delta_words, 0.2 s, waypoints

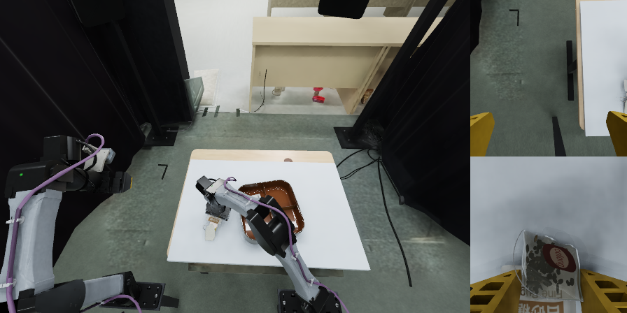R -86 851 358, -5 100 5, 95 7 -32, 43. L -407 544 342, 4 87 49, 100 -1 -5, 93. Camera 870, -1 78 63, 100 2 0

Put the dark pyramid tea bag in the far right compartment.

R left 2 up 1 away 1 tipaway 0 close 6 L right 0
